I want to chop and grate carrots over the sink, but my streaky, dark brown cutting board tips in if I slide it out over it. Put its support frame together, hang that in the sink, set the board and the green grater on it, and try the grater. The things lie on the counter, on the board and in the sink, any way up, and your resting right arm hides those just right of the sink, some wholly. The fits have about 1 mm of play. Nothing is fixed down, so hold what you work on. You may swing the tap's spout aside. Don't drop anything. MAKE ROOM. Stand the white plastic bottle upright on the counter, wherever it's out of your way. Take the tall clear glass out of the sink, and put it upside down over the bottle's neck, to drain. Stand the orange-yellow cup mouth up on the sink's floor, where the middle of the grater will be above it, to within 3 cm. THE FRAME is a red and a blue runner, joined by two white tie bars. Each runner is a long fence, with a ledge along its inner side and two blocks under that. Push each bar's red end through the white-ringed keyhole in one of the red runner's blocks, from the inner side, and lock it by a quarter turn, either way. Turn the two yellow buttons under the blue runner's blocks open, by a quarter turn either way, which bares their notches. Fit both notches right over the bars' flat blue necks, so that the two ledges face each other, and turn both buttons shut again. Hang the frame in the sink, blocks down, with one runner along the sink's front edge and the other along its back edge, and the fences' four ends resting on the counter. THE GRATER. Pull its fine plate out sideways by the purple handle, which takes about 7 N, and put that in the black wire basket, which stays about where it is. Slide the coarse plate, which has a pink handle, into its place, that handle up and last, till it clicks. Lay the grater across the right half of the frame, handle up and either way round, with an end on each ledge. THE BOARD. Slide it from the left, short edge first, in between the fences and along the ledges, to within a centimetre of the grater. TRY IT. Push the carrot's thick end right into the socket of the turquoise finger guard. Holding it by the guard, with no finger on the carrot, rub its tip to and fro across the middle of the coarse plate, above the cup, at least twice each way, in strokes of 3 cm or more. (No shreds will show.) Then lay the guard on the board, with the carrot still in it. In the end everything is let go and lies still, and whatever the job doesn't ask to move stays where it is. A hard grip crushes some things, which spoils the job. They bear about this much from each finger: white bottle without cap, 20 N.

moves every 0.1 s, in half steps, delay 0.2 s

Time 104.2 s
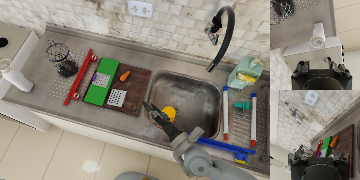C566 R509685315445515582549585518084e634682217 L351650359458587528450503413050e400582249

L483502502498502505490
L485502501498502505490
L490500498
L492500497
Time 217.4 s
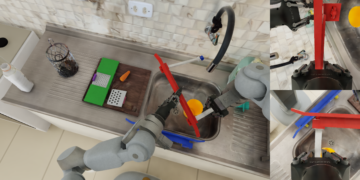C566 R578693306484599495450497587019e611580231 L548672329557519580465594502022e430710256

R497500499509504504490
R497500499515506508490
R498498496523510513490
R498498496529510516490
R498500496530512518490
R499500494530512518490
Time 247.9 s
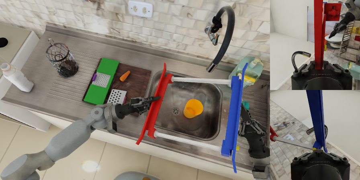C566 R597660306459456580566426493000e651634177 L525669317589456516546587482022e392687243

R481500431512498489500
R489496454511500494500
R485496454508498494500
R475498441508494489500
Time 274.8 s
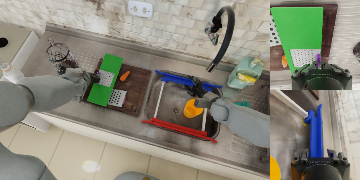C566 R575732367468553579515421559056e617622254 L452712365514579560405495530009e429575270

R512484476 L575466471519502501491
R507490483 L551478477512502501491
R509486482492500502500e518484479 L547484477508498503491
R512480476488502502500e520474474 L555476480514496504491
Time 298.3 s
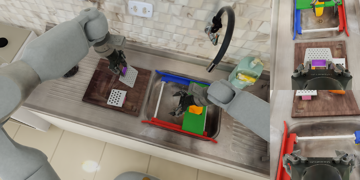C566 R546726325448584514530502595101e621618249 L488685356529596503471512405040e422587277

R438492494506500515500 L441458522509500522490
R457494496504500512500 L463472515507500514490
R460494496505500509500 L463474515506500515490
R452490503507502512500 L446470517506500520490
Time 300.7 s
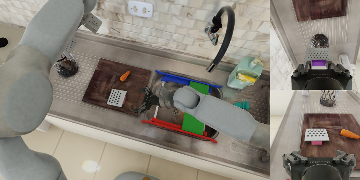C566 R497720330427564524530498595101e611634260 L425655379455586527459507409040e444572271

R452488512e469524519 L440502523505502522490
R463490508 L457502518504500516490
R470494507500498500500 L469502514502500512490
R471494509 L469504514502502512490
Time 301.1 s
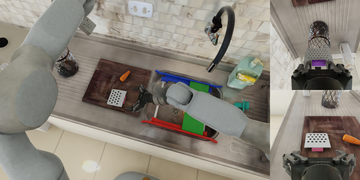C566 R490720332428565522528499596101e606637263 L414655383445578530457505410040e446573273

R472494506498498501500 L471504513503502510490
R478494505 L480504509502500508490
R482494505500498500500 L483504507502500508490
R483494502 L486504507501500506490
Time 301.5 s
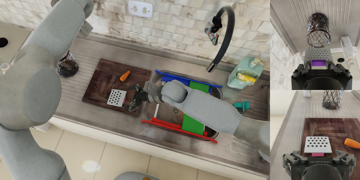C566 R486720333428566521527500596101e602637265 L408656386440574532456503410040e447574274

R485494501e493514504 L489502506500502504490
R486494503e493514504 L489500506501502506490
R485494501498498501500 L488500507
R485494501 L489502506502500504490e491506505
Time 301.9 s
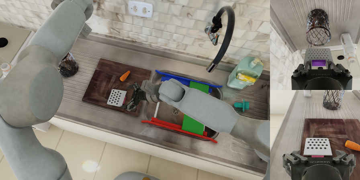C566 R484720334428567520526499596101e600638266 L405656387438571532456502410040e447575275

R488492502 L493502504e490506503
R492492502
R495492503
R496492500
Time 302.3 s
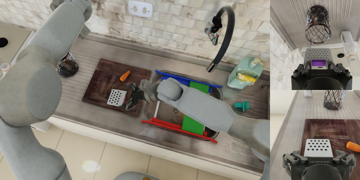C566 R482720334428567519526500597101e598639267 L403657388436570533455502410040e446576276

R496492500
R494492501
R496494500
R497496499
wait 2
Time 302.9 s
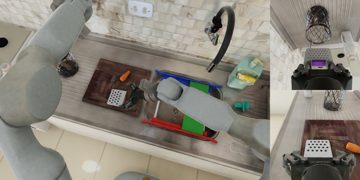C566 R482719334428567519526500597101e598639267 L404657388436570533455502411040e445576276

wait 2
R498502501 L496516497497506495490
R498506501 L494532497493512490490
R496512502 L488552495488512481490
R496518502 L490562498484512474490
R496522502 L490562503484510470490
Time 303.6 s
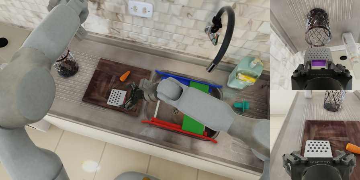C566 R482719334428566519525500597101e598639267 L403661387442574534451501413040e442576275

R497522504499502498500 L490562507484508470490
R497522504 L489564510482506471490
R497520504e496524500 L487568509482504471490
R497520504e497524499 L486568512484502474490e462580540
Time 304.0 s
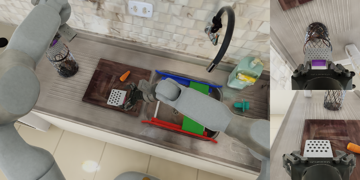C566 R480722335428566519526500597101e596641267 L403675387461588527444501417040e432584279

R494516501 L486566512485502476490e470586541
R494512501 L492554511490502481490
R494512501 L488548511494498485490
R495514503 L491548509495498487490
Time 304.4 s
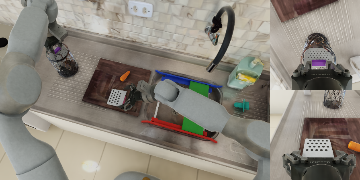C566 R480724335428567519526500597101e595644268 L402690388479596516442501418040e426599287

R497514504 L488548504494500489490
R497516504 L493538504496500493490
R498516501 L496530505
R497514499 L496526502498500496490
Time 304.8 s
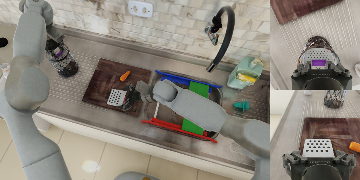C566 R478726335428567519526500597101e594645268 L401699389488599512442503418040e425609291

R498512501e499518498 L496518500
R499510503e501518497 L494516501
R498508501 L498514501
R501508502 L499516498
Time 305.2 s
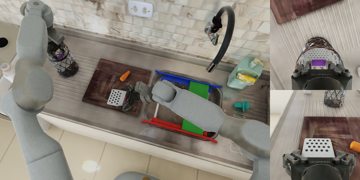C566 R478727335428567519526500597101e594646268 L400704389490599511443503418040e426614293

R500508500 L497516499497498499490e493522504
R497508499 L496516497e493526504
R498508501 L499514503500500496490
R498508501 L499506503
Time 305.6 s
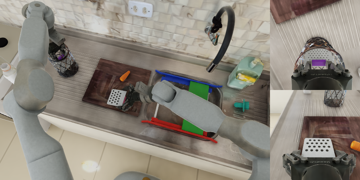C566 R478728336428567519526500597101e593648268 L400706389489599510443502418040e425616294

R501506502 L497506499
R500506500
R500506500
R500506500
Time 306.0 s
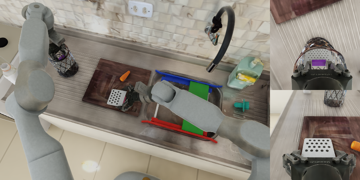C566 R477728336428567519526500597101e593648268 L400707389491599510443503418040e425618294

hold
hold
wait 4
R500500500500500500460 L500500500500500500514
R500500500500500500460 L500500500500500500507
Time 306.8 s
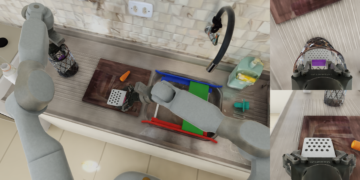C566 R477729336428567519526500597101e593648268 L400708389491599510443503418040e425619294

R500500500500500500460 L500500500500500500506
R500500500500500500460
R500500500500500500460
hold
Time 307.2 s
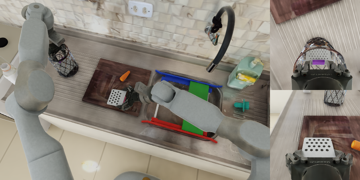C566 R477729336428567519526500597092e593648268 L400708389491599510443503418047e425619294

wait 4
L500472500502500504500
L502442499504500507500
L506422499508500511500
L509428495510500515500
L513432491508500516500
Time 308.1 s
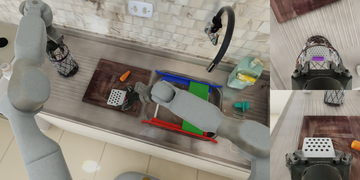C566 R477729336428567519526500597092e593648268 L400702389489599511443503418047e424614292

L513456491504502512500
L515452494507500514500
L507440492511498521500
L517428493514500522500
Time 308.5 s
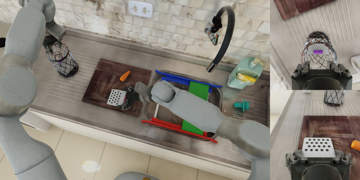C566 R477729336428567519526500597092e593648268 L400687389477596518444502417047e423599285

R502492499 L533442480509496509500e497452465
R502486499501502502490 L543454466504490498500e492462468
R500482500e510504497 L542460469503490494500
R500468500499502503490 L548478466499488480500
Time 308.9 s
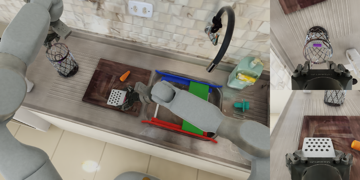C566 R477729336428567520526500596092e593648268 L403674386467591525447503415047e423589278

R500456500 L555494459493486470500
R505452502496506514490 L548500459493484465500
R511450503495510521490 L547498461493484465500
R516464501493512522490 L547498461493484465500e481496481
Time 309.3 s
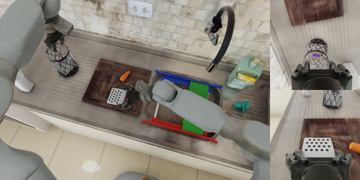C566 R478723336427565520528502596092e596648267 L413671378480596520456509411047e419586274

R512466498493512522490 L548498463493484465500e481494481
R510470497494512523490 L539498462494484467500
R511474499494512523490 L542504460493484465500
R512478498492512523490 L545506461490484464500
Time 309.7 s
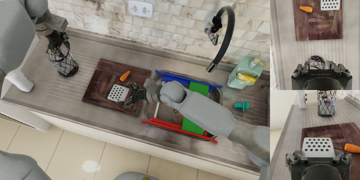C566 R480716336420555524535510593092e603652263 L423671371503599514470514406047e414586271

R513476500492512523490 L548504463490484464500e470508477
R514476501494512523490 L545504465493482465500e470506473
R513476500494512523490 L539506463492482468500
R512476498493512522490 L541510462489482467500
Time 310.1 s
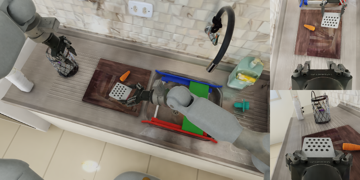C566 R482713336415545528540520589092e609657259 L432672364525596510484514402047e407589267

R511474499493512522490 L545508465489482467500
R511474499494512523490 L545508465491482466500
R513476500492512524490 L545508465491482466500
R515478499492512524490 L544510463489482467500e457534466
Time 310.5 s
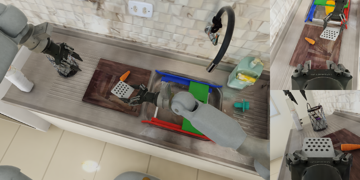C566 R484708336412531535545532584092e614664253 L441673357549587510503510401047e397594260

R514476501493512522490 L545508465488482468500e459536465
R513476500493512522490 L543508466488482468500
R513472500494512523490 L544510468488482468500
R513476500494512523490 L544508468488482468500
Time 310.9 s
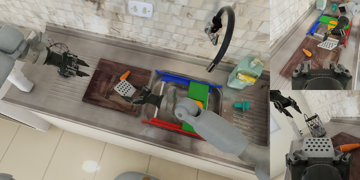C566 R486704336411519542546543578092e617670248 L449674351567573513518500402047e388603253

R513476500493512522490 L545508469487482466500
R513474500493512522490 L545508469487480466500
R513474500494512523490e504538469 L545508469486482469500
R515476499494512523490e501540468 L547506469486484469500
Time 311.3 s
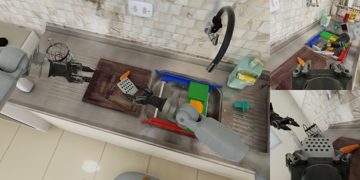C566 R489700337413507549545554571092e619676243 L457676346580557518531486406047e379615245

R515476499492512524490 L541510471486482469500
R515474499494512523490 L539516471484482470500
R513474500493512522490 L540514472484482470500
R513476500493512522490 L541512474482484471500
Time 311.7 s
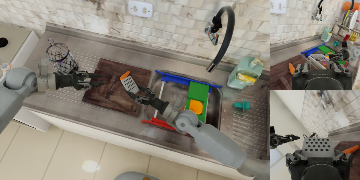C566 R491695337418496557541564565092e619683237 L466677342589538526539468414047e376618238

R513472500494512523490 L540512472482484471500
R515476499494512523490 L539510475484484470500
R515476499493512522490 L539512475482484471500
R515476499493512522490 L541510479481484469500
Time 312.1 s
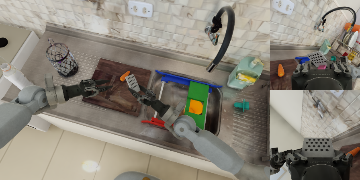C566 R493691337425486564536573558092e619688233 L473679338591522535541450424047e376617237

R515472499494510523490 L542510478483486468500
R513474500494510523490 L542512476480486467500
R513472500494512523490 L541512479480486467500
R511474499494512523490e479534477 L541510479480488467500
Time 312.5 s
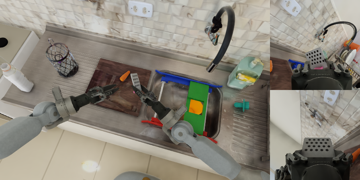C566 R496687338433479571529581551092e617694229 L480680335589506545537433436047e376620238

R512474498494512523490e478534475 L540510481480490467500
R513474500494512523490 L540508481482490466500
R512474498493510522490 L538506482482490466500
R506480499496506514490 L526504484490494481500
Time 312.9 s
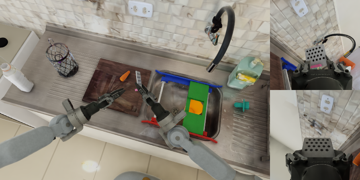C566 R499682338444472578520587545092e613699225 L487682333584491554524418449047e375629241

R506482499498506513490 L521502489491496482500
R509482500498506513490 L520500491491496480500
R505484497498506513490 L525502487491498480500
R506486499499504507490 L516502492493498486500
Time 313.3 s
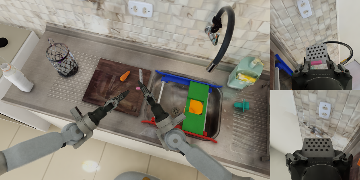C566 R500679339451470582514590541092e611703223 L492683331579484559515411456047e375637243

R504488498499502507490 L512500493494498489500
R507486501499504507490 L512500493494498489500
R504486500498504510490 L514500493493498488500
R504486500498504510490 L514500493495498487500
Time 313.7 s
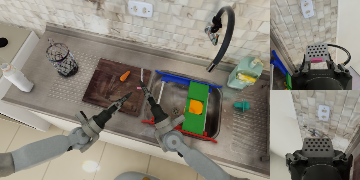C566 R501677339456469584509592539092e609705222 L496684330575478562505408462047e376645244

R506486499499504507490 L513500491495498487500
R504488498 L508500494495498491500
R502490499e491510491 L504500495
R502492499e492508493
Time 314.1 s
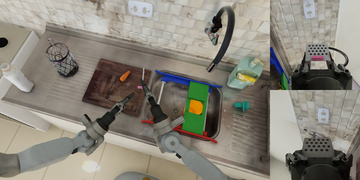C566 R502676339459468585506592538092e607706221 L498684329572474565497406465047e377651244

R502494499
R500494500
R500494500
R500494500
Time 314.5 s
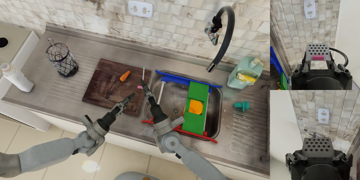C566 R502676339460468586506592538092e606707220 L498684329572474565497406466047e377652244

R502494499
R500496500
hold
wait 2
L511492512501500502509
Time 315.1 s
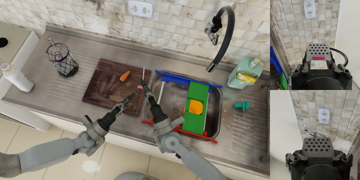C566 R502675339460467585505592538092e606707220 L498684328572474565496406466047e377652245

L520486521501500502509
L519478524503500501507
L512486514
L509490513
L512492514
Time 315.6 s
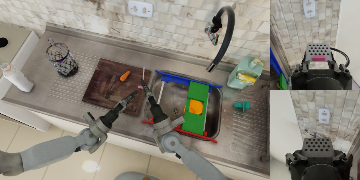C566 R502675339460467585505592538092e606707220 L501682331572475565498406466054e378654245

L510492515
L508492511
L507494512
L508492511
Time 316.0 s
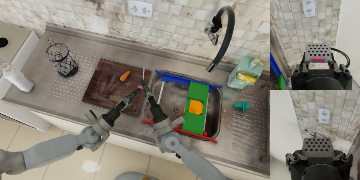C566 R502675339460467585505592538092e606707220 L504681333572474565498406466055e378656246

L507494512
L506494511
L502496508
L500496504
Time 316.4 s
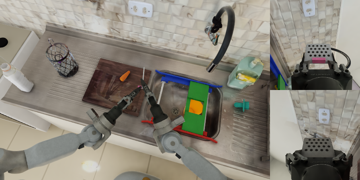C566 R502675339460467585505592538092e606707220 L505680335572474565498406466055e379658246

L499496503
L499496503
hold
hold
L499500503500498500460
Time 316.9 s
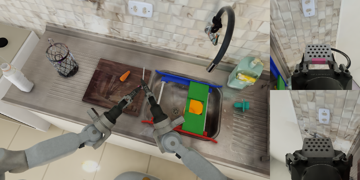C566 R502675339460467585505592538092e606707220 L506680335572474565498406465055e379658247

L498500501500498500460
L500498500502500499460
L502498499502500499461
L502500499500500500461
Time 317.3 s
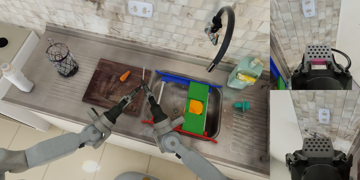C566 R502675339460467585505592538092e606707220 L506680336572474565498406465040e379658247

L502500499500500500461
hold
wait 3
R500502500498500501514
R500500500498500501511
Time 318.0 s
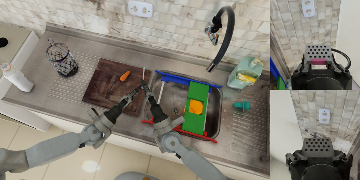C566 R502675339460467585505592538092e606707220 L506680336571474565498406465040e379659247

R499500498500500500510
hold
hold
hold
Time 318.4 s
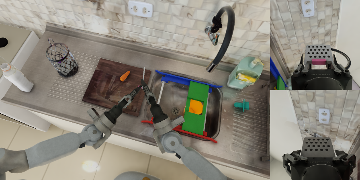C566 R502675339460467585505592538101e606707220 L506680336572474565498406465040e379658246

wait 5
R513510477 L487510493501502502490
R525520453 L474518484
R541534449499494489500 L474526489504502507490
R546536455500486479500 L486526491506506508490
R547526473500490479500 L491518496506506508490
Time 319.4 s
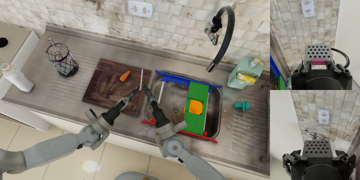C566 R505677334460467585505592538101e609707216 L504681334572473564497407464040e379657246

R544522488503488476500e556462473 L496522500508508511490
R541522492505482470500e556452482 L502522499515512515490
R558526503505482466500 L507522505516512517490
R556524504504482464500 L514520509516512517490
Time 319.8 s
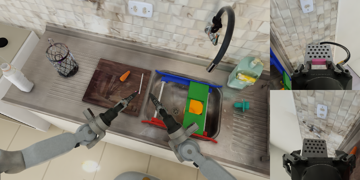C566 R513685326445475580517590540101e623699208 L503685332578475557501409458040e378656246

R555524505505482466500 L518516509515512515490
R554524503505482466500 L515514512516512514490
R554528503504482464500 L517514511517512516490
R554524503505482466500 L515514512517510516490
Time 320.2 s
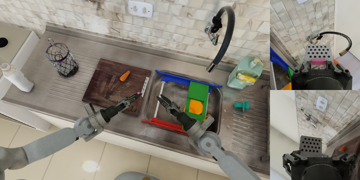C566 R522690326431486571529584545101e633688206 L506689331585478547506414449040e379658247

R554522503505482466500 L517514511517512516490
R554524503505482466500 L517516511516512517490
R555522505505482466500 L516514514517512516490
R555524505505482466500 L517516511516512514490
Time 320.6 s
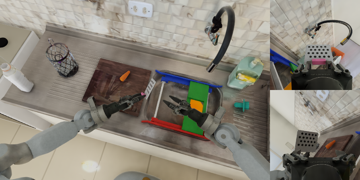C566 R533697324419505558543572554101e639677208 L511693332592484535510423438040e382662250

R555520505505482466500 L518516513516512514490
R554520503503482467500 L518516513516512517490
R554520503505482466500 L523520513519514519490
R555520505505482466500 L527524513523518522490
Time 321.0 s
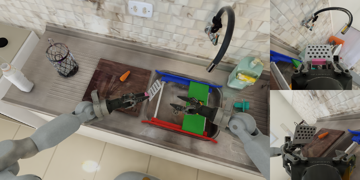C566 R543703323414524546550559563101e642669211 L515696333597491524511432428040e385666253

R554520503503482467500 L532528513523518522490
R552518504504482469500 L529528516525518521490e533528532
R554520503506482468500e504438529 L532530513523518522490
R553520502505482466500e503432532 L530526518523518522490
